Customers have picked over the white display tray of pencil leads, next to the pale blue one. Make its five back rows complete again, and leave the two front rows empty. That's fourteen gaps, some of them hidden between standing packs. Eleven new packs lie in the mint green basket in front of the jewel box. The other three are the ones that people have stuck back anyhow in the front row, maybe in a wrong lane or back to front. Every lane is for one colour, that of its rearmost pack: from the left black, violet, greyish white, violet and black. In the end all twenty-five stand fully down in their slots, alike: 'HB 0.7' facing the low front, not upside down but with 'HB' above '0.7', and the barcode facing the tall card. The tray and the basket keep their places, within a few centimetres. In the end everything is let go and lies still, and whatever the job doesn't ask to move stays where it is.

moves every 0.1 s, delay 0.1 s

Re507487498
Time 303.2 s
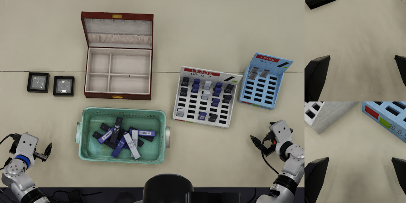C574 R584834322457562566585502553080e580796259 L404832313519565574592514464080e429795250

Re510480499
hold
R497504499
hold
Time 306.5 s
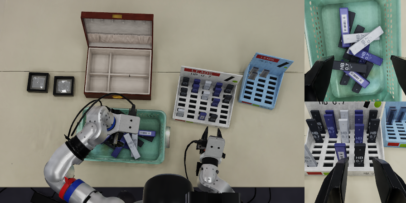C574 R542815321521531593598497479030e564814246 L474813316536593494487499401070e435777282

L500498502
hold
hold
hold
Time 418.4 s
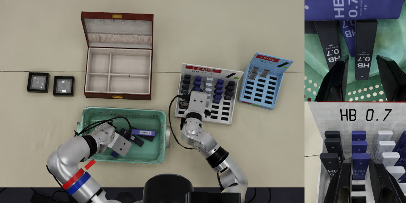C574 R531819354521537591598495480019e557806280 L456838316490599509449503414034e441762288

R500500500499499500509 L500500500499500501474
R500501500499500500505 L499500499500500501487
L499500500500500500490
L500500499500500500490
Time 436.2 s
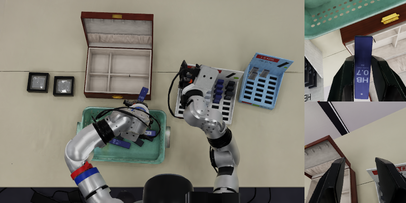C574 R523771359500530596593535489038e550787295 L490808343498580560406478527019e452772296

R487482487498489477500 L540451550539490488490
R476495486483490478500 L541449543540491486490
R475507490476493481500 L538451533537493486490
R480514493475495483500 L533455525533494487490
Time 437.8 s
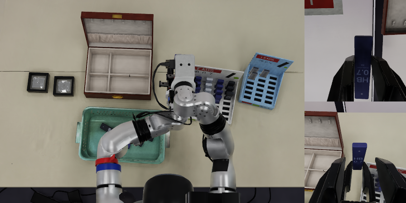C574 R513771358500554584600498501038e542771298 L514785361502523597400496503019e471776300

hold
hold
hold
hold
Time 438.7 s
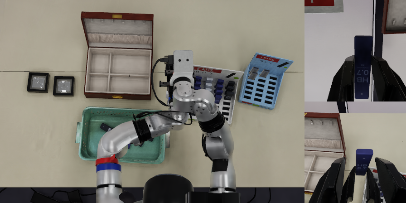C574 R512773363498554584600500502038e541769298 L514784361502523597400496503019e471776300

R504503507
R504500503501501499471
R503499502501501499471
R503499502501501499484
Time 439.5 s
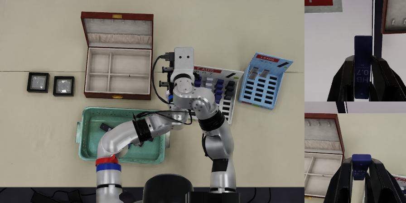C574 R512774364499554584600500502019e541769298 L514784361502523597400496503019e471776300

R502499501
hold
hold
L500500499500501500540
L500500499500501500540
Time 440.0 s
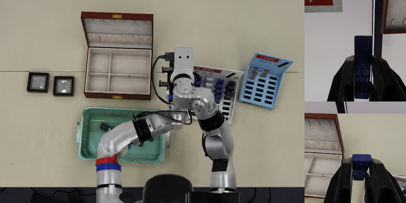C574 R513774365500553585600499501019e541769298 L514784361502523597400496503030e471776300

L499501500500500500540
L497501501500499500520
L498501501500499500507
hold
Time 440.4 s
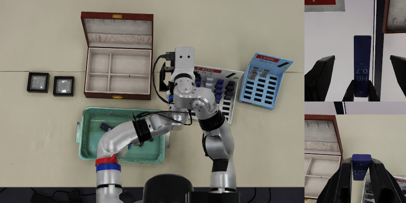C574 R513774365500553585600499501019e542769298 L515784361503522597400496504069e471776300

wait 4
L497500486499499499500
L495499473497497498500
R500500505500497502490 L482509469489491490500
R500499511501495503490 L469519473481484484500
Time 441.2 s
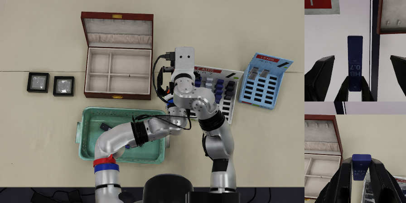C574 R512774365497553585600501503019e543769298 L511785355498527596400500498069e467776300

R505494505503491505490 L459527475476479479500
R508490497504487507490 L460527473475477477500
R509484487507481510490 L464529468473475477500
R505481481509477513490 L468534463471474477500
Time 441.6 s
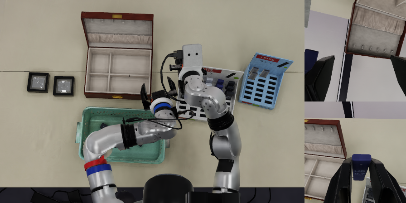C574 R516771365482548586598508516019e549771297 L496791347484554583407520468069e460772299

R511498477513491507490 L471534460470473477500
R513514474516506501490 L473529460471473477500
R514526475512516497490 L478523462472475476500
R515526479506520495490 L481520464473476474500
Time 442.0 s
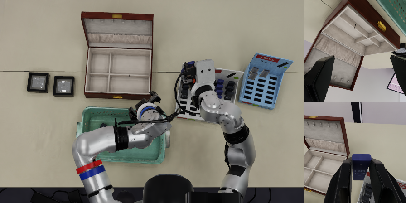C574 R522778357482536592598507516019e558783293 L484801335479583552430525433069e453765296

R516531484499519495490 L487517467474478472500
R516536487495518494490 L491515471475480470500
R514534489494516494490 L494511475478481469500e474504482
R513531491494514495490 L495509478479482468500e475503479
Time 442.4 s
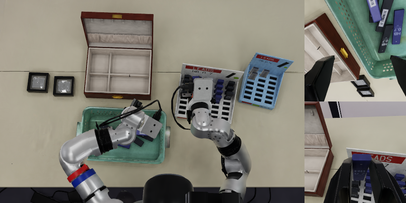C574 R526790352504541591600500495019e557794289 L477807325500598520460518410069e444768291

R512526493496512496490 L497509479480484471500
R510522494496510496490 L500509482482487473500
R506513496498506497490 L501503487487490479500
R503506498499503499490 L501501491490492483500
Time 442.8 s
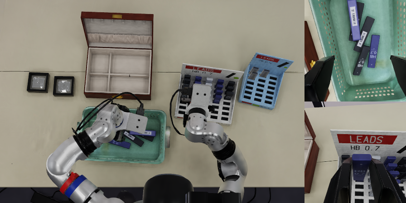C574 R529797350516544588599495484019e556798287 L474812319528596499483504402069e437770285

R502504499 L502499495495496489500
R502503500 L502498498498498494500e498496496
R501503500 L502497500e499494499
R501503500 L501500499
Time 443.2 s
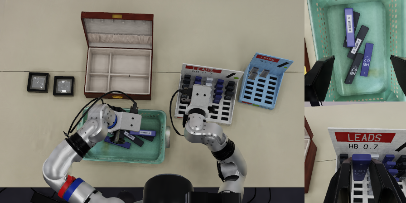C574 R530797350517544588598495483019e556798287 L475812318536593497487502401069e435770283

R501503500 L500502498
R501502500
hold
hold
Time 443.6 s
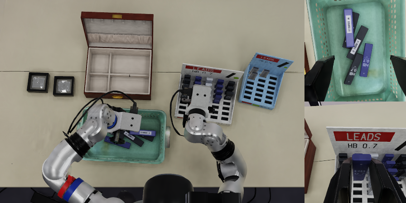C574 R530798350518544588598495483019e556799287 L475812318536593496487501401069e435770283

hold
R501512500 L507510503498499504464
R501523501 L515521506497498509465
R500531502 L521532509496496514478
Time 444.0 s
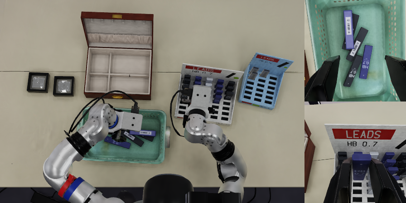C574 R530802350518546587598495482019e556800285 L478815318534594493486498401038e439771286

R500533504501501499490 L520536511496494516500
R500529504 L516533511497494515500
R500523503 L510527511498495514500
R499511502 L503515508500497509500
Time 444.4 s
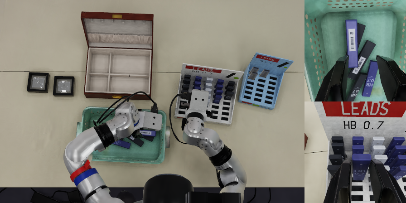C574 R531813350519546587598494481019e556804281 L487826320519598490491491401034e449775294

R499504501 L499506506501498505500
L497500504
L499499502
L500499502
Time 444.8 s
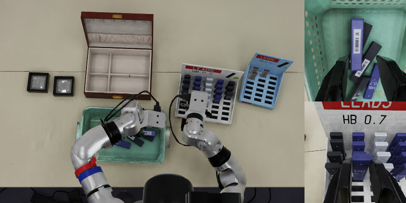C574 R531814351519545587598494481019e556805281 L486828321515598490494491401034e452776296

L500499502
hold
hold
hold
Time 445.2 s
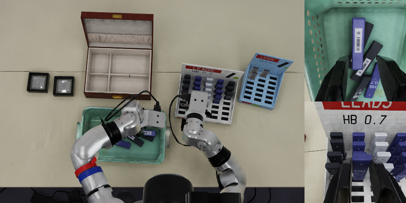C574 R530814351519545587598494481019e556805281 L486828321514599491494492401034e452776296

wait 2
L501502500502500499500
L500505500504501499500
R499501500 L500508500505501498500
L499508502505500498500
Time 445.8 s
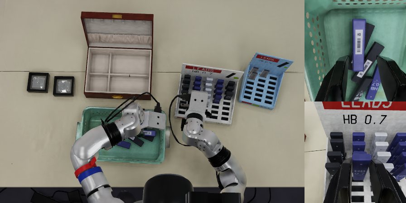C574 R530814351519545587598494481019e556805280 L486830321515599494492495400034e452777296

R499502500501499500490 L500508502505500498500
R500502500 L499507501504500499500
R500502500 L499507501503500499500
R501501500 L499508501503499499500
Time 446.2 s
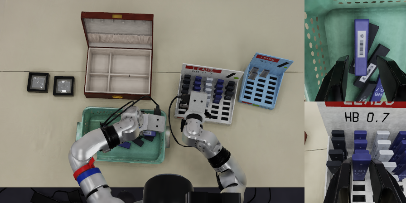C574 R530815351518544588598495482019e556806280 L486832322517599499492500400034e450780295

R502502500 L499509501503499499500
R502502500 L499506501
R501502501 L499505501
R502504501 L499507500501500499500
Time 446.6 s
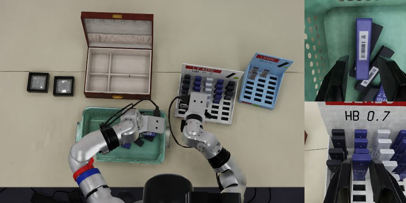C574 R530816351518544588598495483019e556806280 L486835322517599502492503400034e450781294

R502505501 L499508500
R502507501 L500506500
R502508501 L500505501
R501507500 L501504499
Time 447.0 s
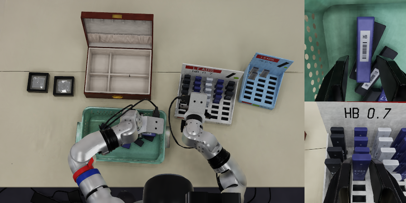C574 R530818351518544588598495483019e556806279 L486837322518598503492504400034e449782294

R500507501 L500504499
R500507501 L500504499
R501509501499501500490 L500504499
R501507500 L500503499
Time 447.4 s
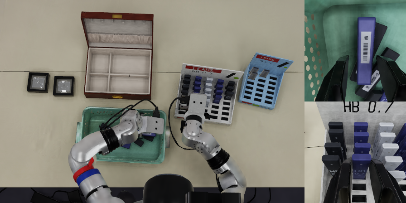C574 R530820351518544588598495482019e556807279 L486837322518598503492504400034e450783294

R501504500 L500503498
R500502500 L500503498
L500502498
hold
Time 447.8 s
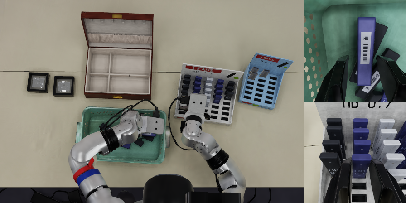C574 R530821351519545588598495482019e556807278 L486838322518598503493504400034e450783293

hold
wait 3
R500500500500500500514 L500500500501500500475
R500500500500500500509 L500500500501500500474
R500501500500500500505 L499500501500500500487
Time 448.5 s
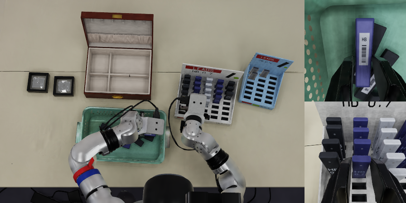C574 R530821351519545587598495482029e556807278 L487838322518598503492504400019e450783293

L498500501500499500490
L499500501500499500490
L499500501501500500490
hold
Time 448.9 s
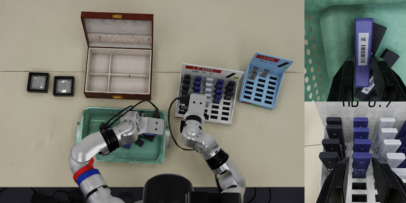C574 R530821351519545587598495482028e556807278 L486838322518598503493504400019e449783293

hold
hold
hold
R500486495500499500500 L500489500
R499473489 L500479500
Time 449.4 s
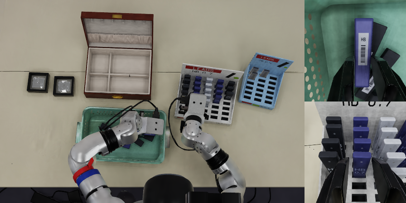C574 R530821351519545587598494482028e557807277 L486838322518598503492505400019e449782293

R495468478509488502500 L504462499500502497490
R492471472518478503500 L509452497499505493490
R490473466526470503510 L517441495499512486490
R483470465529467504510 L523435494500518480490
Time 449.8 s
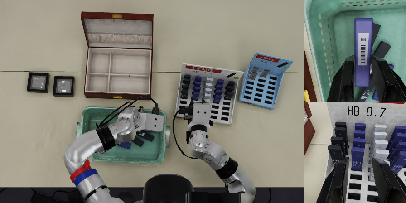C574 R530814341500532595600497501032e565807269 L487822323524597503487506401019e447776293

R483468464531466505506 L529434493500523474490
R483467463531465505500 L532436493501526471490
R486467463532466504500 L532448494501526470490
R489469463532467504500 L530459494502525470490
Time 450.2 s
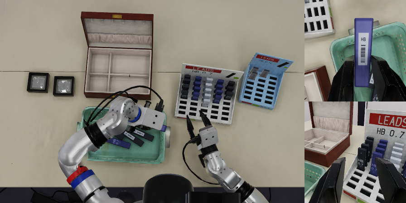C574 R525806326460499592592495540038e575804253 L497802321553585492463514408019e445772292

R492472463531468504500 L527475494501523473490
R494476461529468503500 L524484495502520476490
R496480465526472502500 L519490497502516480490e508507505
R497483469523476502500 L515492497501513484490e507503504
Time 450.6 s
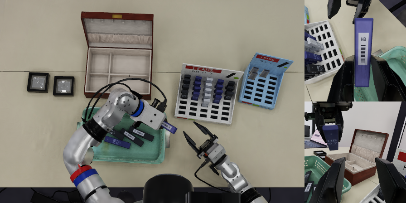C574 R521798312428469563570477568038e576803250 L505797320571567477448527419019e447776294

R491484484515484503500 L509495497500508490490
R484486495507491502500 L505496498499504494490
R488492501502496501500 L502497498499502497490
R494498501 L502498498
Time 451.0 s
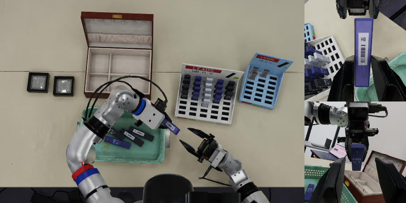C574 R517793308421459545559468574038e575805253 L507797320574562473445532423019e449777294

L503497498
L503497498
L502498498
L501498499
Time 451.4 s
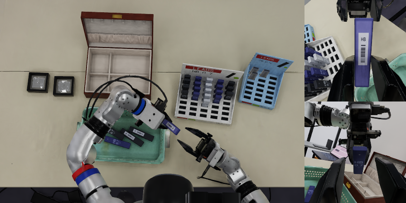C574 R517793308421459545559468574038e574805254 L507797319574560472445531423019e449777294

hold
hold
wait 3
R494496503499501501500
R487493507499502501500
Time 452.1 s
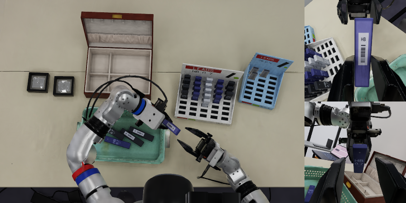C574 R516793309421459546559469574038e574805254 L507796319575560471445532423019e449777294

R482492507
R482495506500501500500
R489498503
R495499500
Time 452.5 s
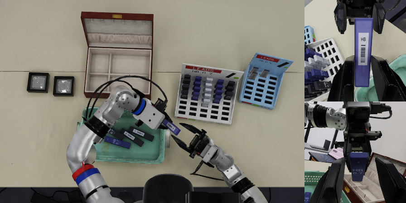C574 R511790312422459548561470573038e573806256 L507796319575560471445532423019e449777294

R498499499500500500471
R498499499500500500471
R499500499500500500484
R499500500501500500491
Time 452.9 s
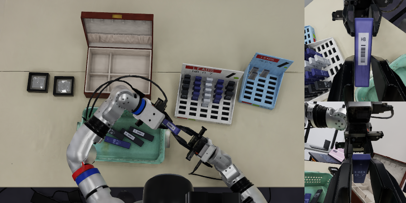C574 R511790312422459548561471574019e572806257 L507796319575560472445532423019e449777294

R499500500501500500491
R499500500500500500491
hold
hold
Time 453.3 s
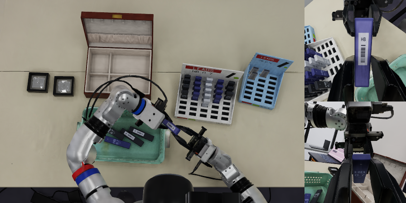C574 R511790311423459548561470573019e572806257 L507796319575560472445532423019e449777294

L500500500500500500540
L500500500500500500540
L500500500500500500540
L500500500500500500520
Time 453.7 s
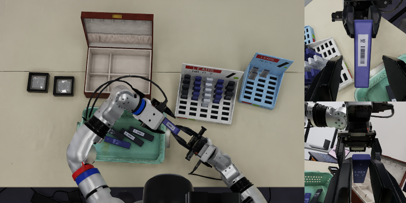C574 R511791312422459548561470573019e572806257 L507796319574560471445532423063e449777294

L500500500500500500507
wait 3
R501500500
hold
L488494503500498502500
L476489506500496504500
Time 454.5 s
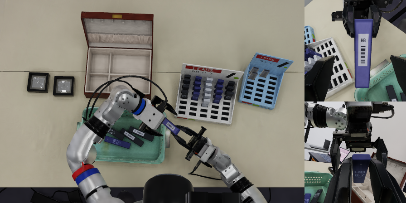C574 R511790311422459548561470573019e573806256 L506796319574561471444531423069e447776293

R507505501498504500490 L464502504497487512500
R514510503495507499490 L458518500495479519500
R517509513489515499490 L455532495493474526500
R515504521484521499490 L454539493493473529500e479483477
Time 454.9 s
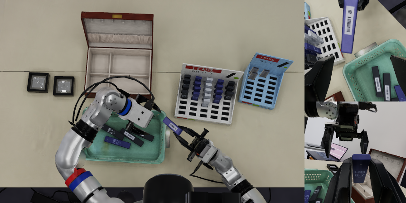C574 R514793313427462557567475570019e574806254 L492799320565574484457519412069e441771289

R514504528479526498490 L457537494493475527500e485485482
R514505530477529497490 L460533495494477524500
R516506531476530498490 L468528496495481519500
R516507530475530498490 L472521498497484516500
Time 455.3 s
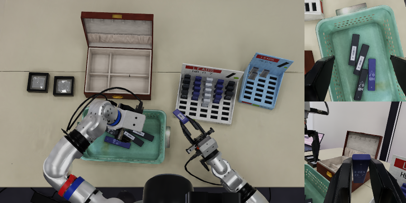C574 R518793324451481585587490548019e574804256 L479809317544590493479503402069e436767284

R517509529475530497490 L482512500498490510500
R516511527474530497490 L490506502499494505500
R517513526474529497490 L494502503501497502500
R517514525474528496490 L496501502
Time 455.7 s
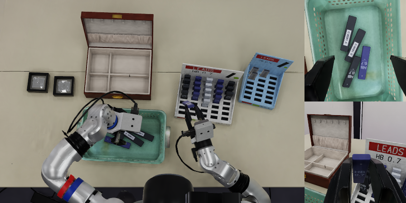C574 R523793335484507598599500516019e569804268 L475812317538593494486500401069e435767283

R518515522476525496490 L496501502
R517514519478523496490 L496501502
R515511515483519497490 L497501502
R512508513486515498490 L497501501
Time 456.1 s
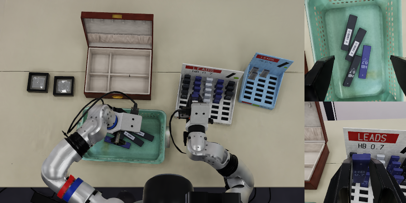C574 R527796343511531594599498489019e560803280 L475812317537593495486501401069e435767282

R509505508492509498490 L498501501
R505503504496504499490
R503501501
R502499501
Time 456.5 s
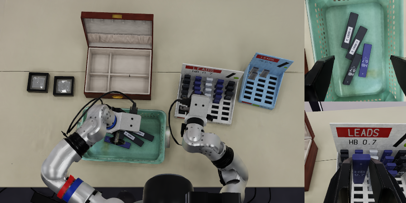C574 R529798345518538591598496482019e557802284 L474812317536593496487501401069e435767282

R501499501
hold
R501499501
hold
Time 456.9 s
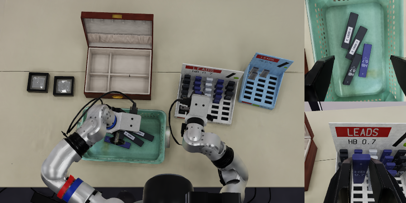C574 R529798345519538591598496482019e557802284 L474812317537593496487501401069e435767282

hold
hold
hold
R500511501 L498512497501503507465
R501523501 L496524494502506513465
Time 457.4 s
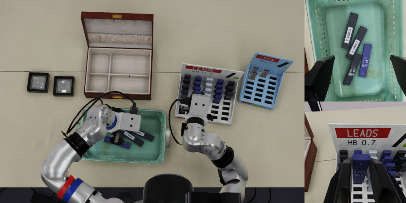C574 R529798345518538591598496482019e557803283 L474813317535594497487502401056e435767283

R501533502 L493537490503509520478
R500536503 L490543489504510523495
R500531503 L490539490504509522500
R500525502 L491532492504507519500
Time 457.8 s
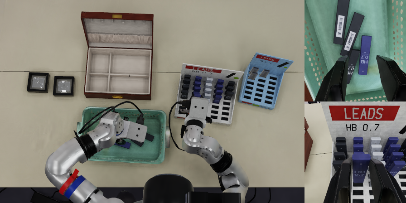C574 R530811346519539590598496481019e558806278 L473825314512599499474502403034e438770286

R499513501 L493519495503504511500
R499506500 L495509497501501506500
L497503498
L498502499
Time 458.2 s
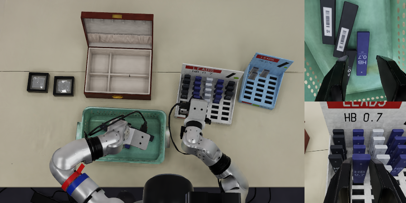C574 R530814346519538590598496481019e558808277 L472830313503600501471502404034e440772288

hold
hold
hold
hold
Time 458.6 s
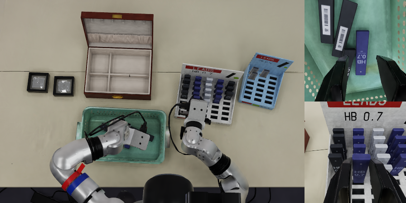C574 R530814346519538590598496481019e558808276 L471830313502600501471501404034e440772288

hold
hold
L501502500
R500500500 L501505499
R499501500 L501508499
